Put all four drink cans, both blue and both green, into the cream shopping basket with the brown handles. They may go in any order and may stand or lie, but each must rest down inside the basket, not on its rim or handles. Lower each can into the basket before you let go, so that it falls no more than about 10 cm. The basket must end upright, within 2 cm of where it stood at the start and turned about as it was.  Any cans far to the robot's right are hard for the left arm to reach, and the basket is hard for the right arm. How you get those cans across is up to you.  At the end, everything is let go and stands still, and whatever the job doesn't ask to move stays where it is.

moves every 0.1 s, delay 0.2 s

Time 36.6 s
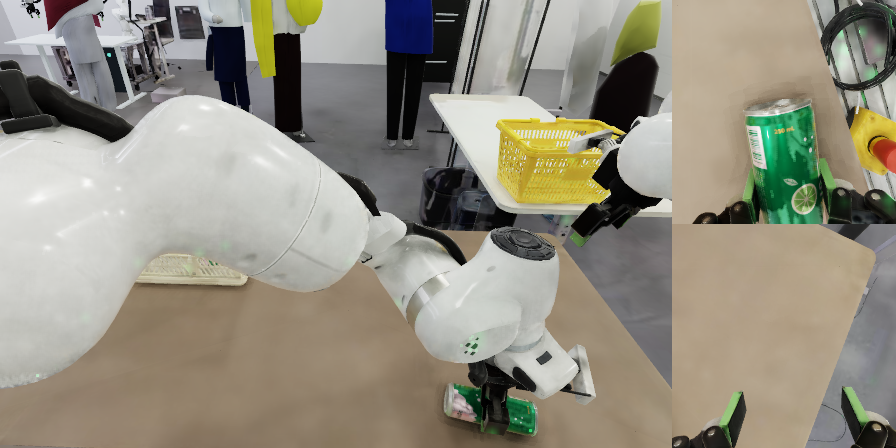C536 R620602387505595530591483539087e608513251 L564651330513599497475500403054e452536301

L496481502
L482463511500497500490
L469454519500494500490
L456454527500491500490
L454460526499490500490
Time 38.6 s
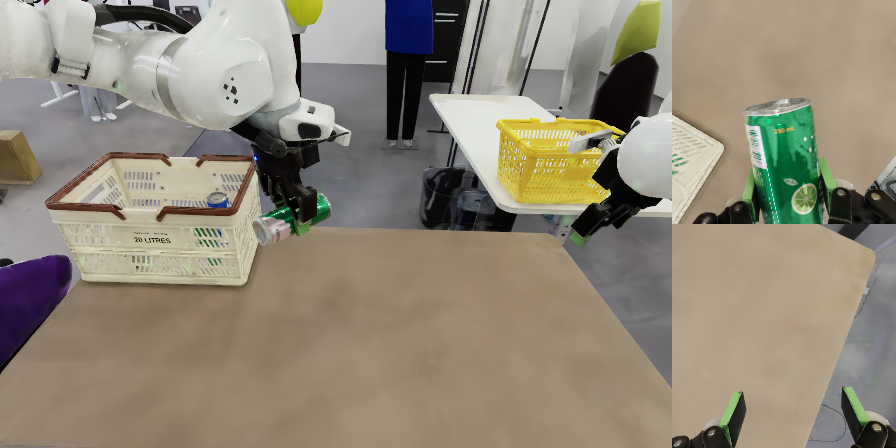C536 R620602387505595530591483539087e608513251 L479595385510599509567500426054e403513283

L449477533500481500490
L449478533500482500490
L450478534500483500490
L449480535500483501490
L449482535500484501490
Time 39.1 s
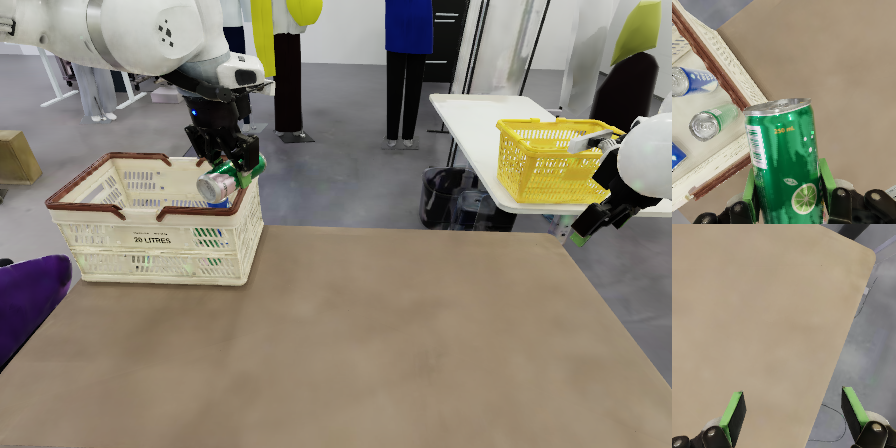C536 R620602387505595530591483539087e608513251 L453585401507599512588500452054e400513283

L449493535500485500490
L448502535500485499490
L454520531500487499490
L462530529500489499490
L479528518500493499490
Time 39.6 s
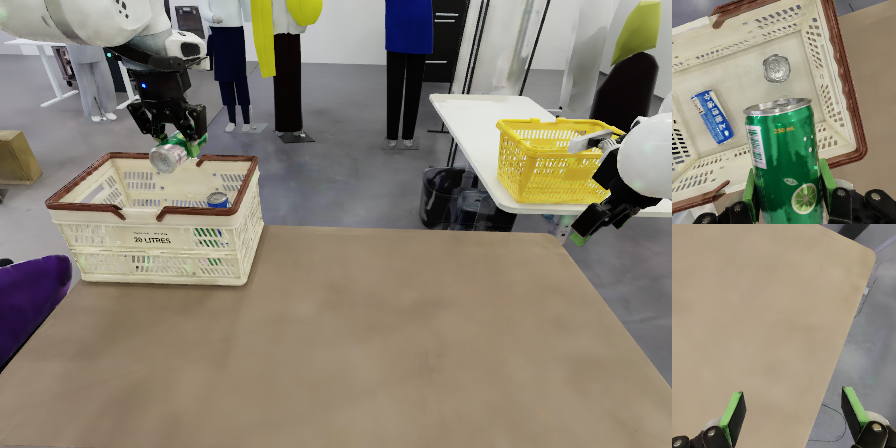C536 R620602387505595530591483539087e608513251 L422581421502599514599500484054e402514293

L488518512501496500490
L499503503
hold
L500498500
L500498500
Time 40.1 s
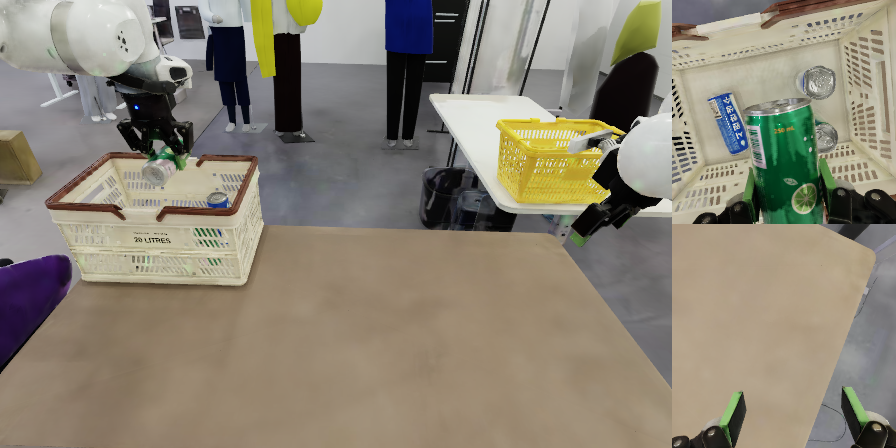C536 R620602387505595530591483539087e608513251 L412592428500599514600501494054e403516300

L500498500
L500498500
L500498500
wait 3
L497506502
L493513504
L488533508500498499490
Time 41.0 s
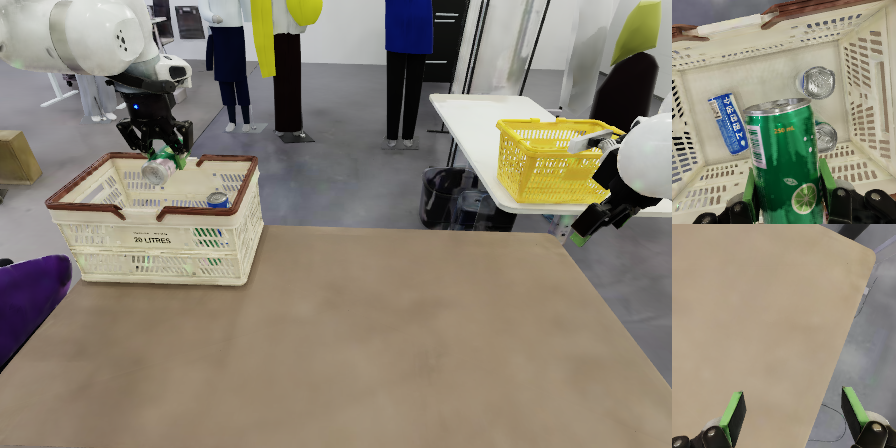C536 R620602387505595530591483539087e608513251 L412591428500599514600500494054e403516300

L485548511500496499490
L485558511
L488558510
L492558507
L492560506
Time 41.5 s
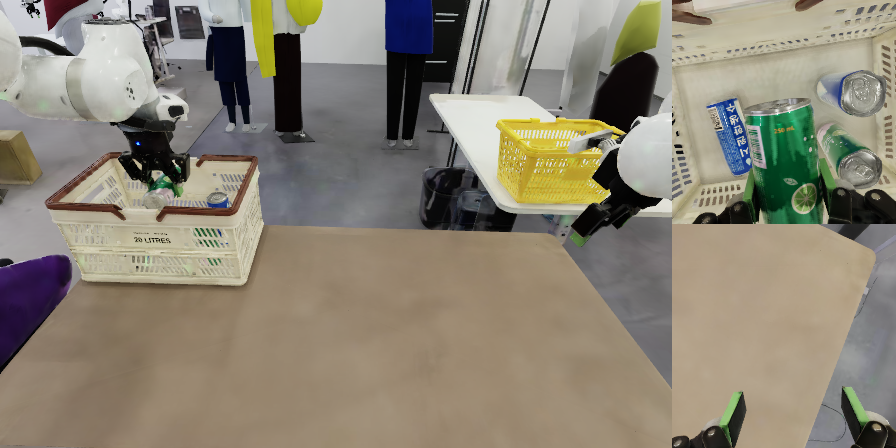C536 R620602387505595530591483539087e608513251 L405613432500599514600501498054e405519307

L496554505
L498548504
L500534502
L500526502
L500515502
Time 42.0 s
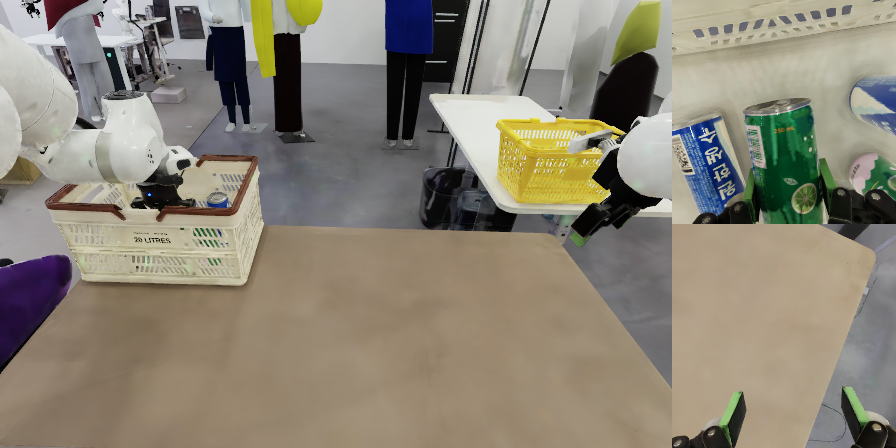C536 R620602387505595530591483539087e608513251 L402640434500599514600501498054e408525317

L500511501
L500506500500500499514
L500502500500500499513
L500500501500500500513
L501501500499500500506
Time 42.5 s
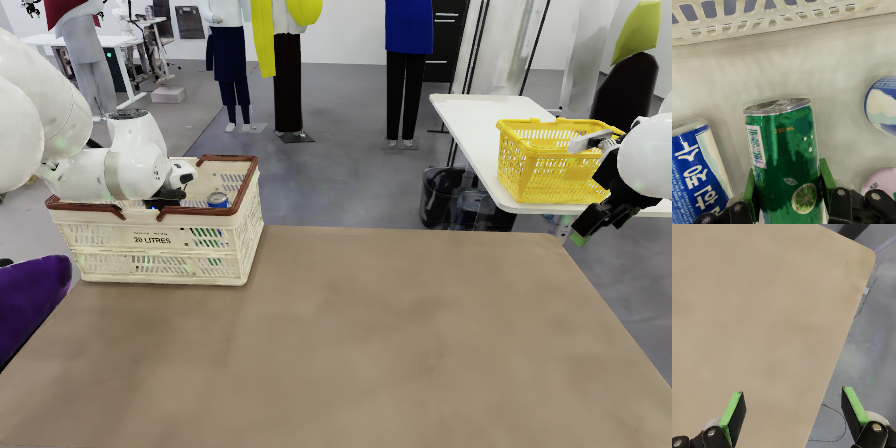C536 R620602387505595530591483539087e608513251 L402648434500599514600500498057e409527321

L500502499
L500502500
L499502500
L499502500
L499502500
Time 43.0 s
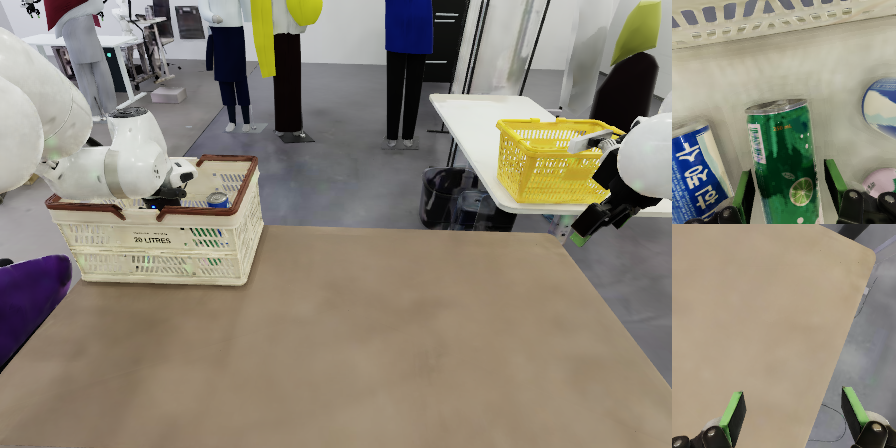C536 R620602387505595530591483539087e608513251 L402648434500599514600500498067e409527321

L499502500
L500503499
L500503499
L500501500
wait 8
L500491500
L500482500
L499460499
L499445498
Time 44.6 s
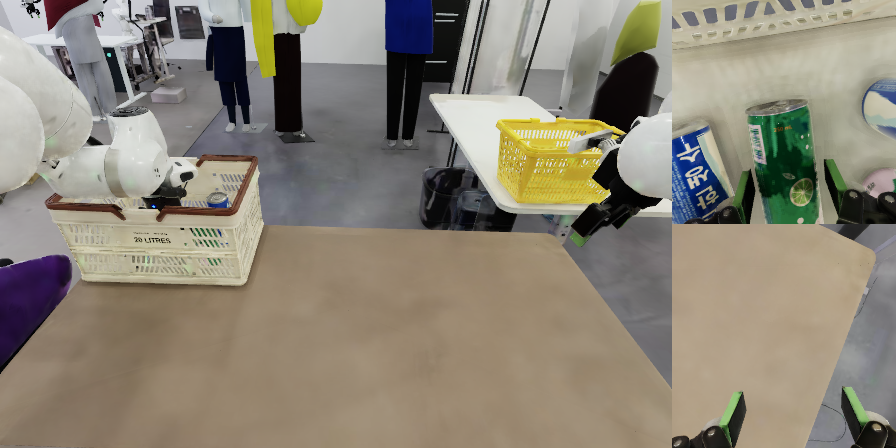C536 R620602387505595530591483539087e608513251 L402646435500599514600500498067e409527320

L500435498
L500436498
L500438499500500500521
L500437498500500500521
L499442498500500500517
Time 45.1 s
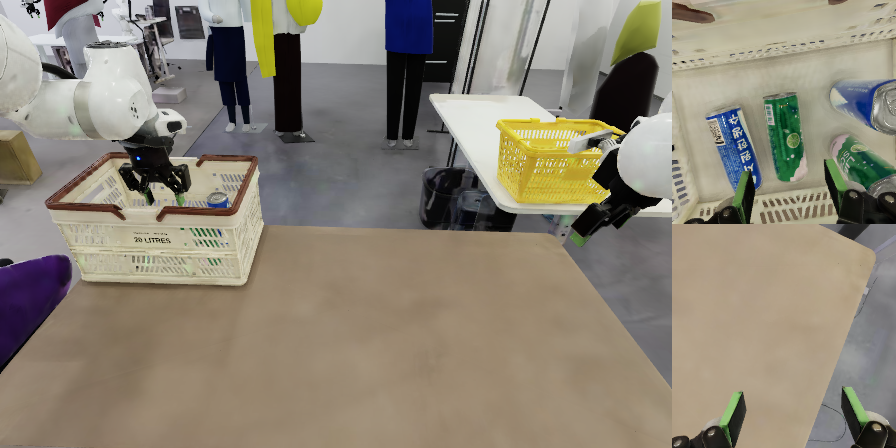C536 R620602387505595530591483539087e608513251 L402616435501599514600500498068e405520310

L499446499499500501507
L500465500
L501478499
L500494499
hold
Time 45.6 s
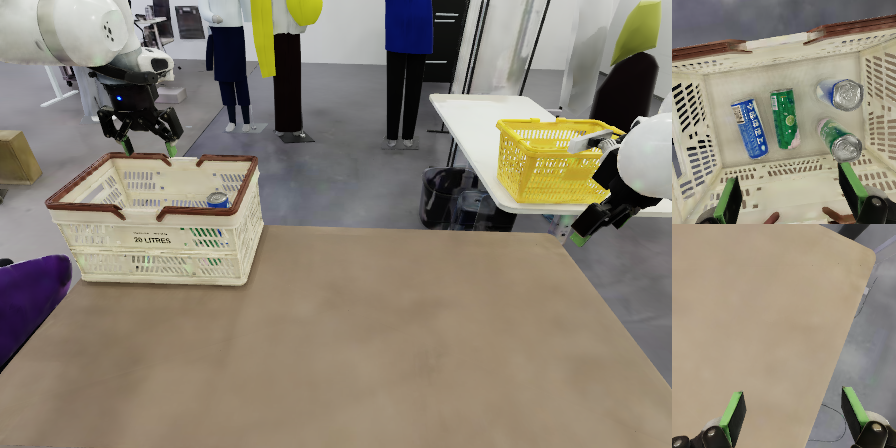C536 R620602387505595530591483539087e608513251 L402589434500599514600500498087e403518305

hold
hold
hold
hold
hold
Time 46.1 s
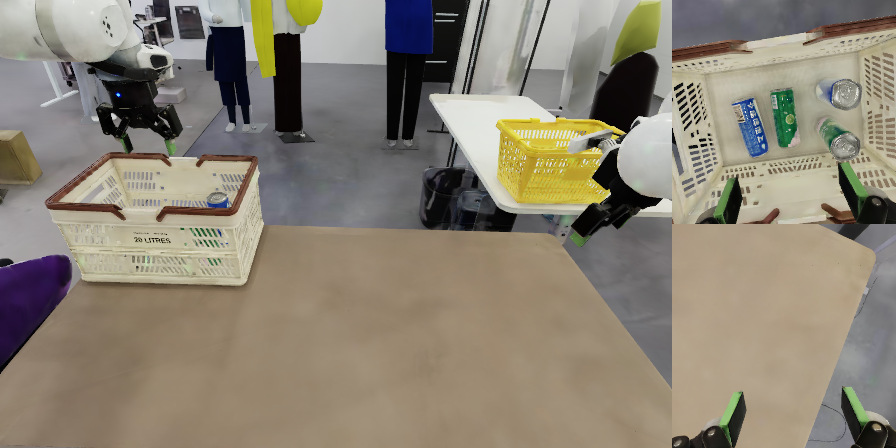C536 R620602387505595530591483539087e608513251 L402588434500599514600500498087e403518305

hold
hold
hold
hold
hold
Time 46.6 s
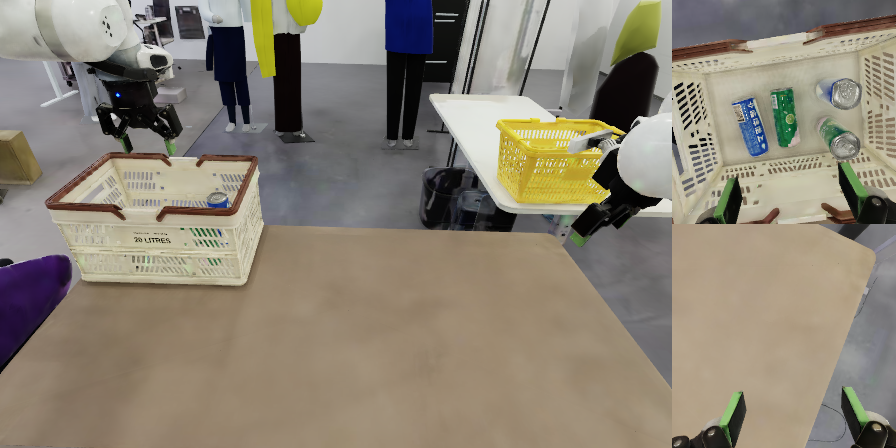C536 R620602387505595530591483539087e608513251 L402588434500599513600500498087e403518305

hold
hold
hold
hold
hold
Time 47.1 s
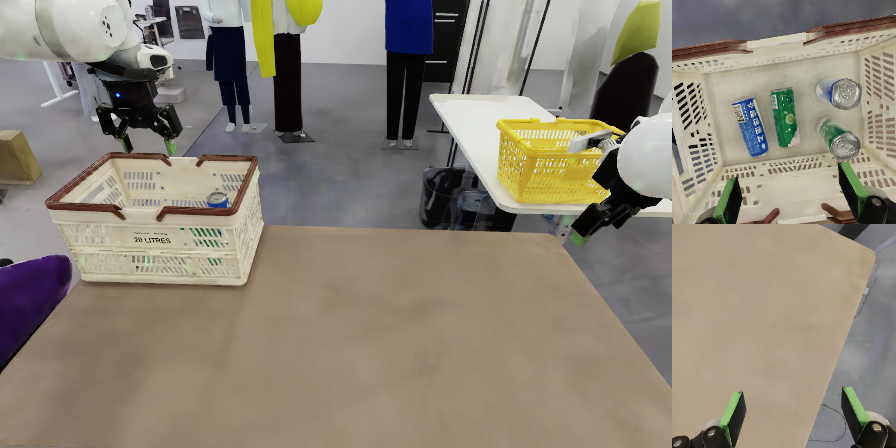C536 R620602387505595530591483539087e608513251 L402588434500599514600500498087e403518305

done
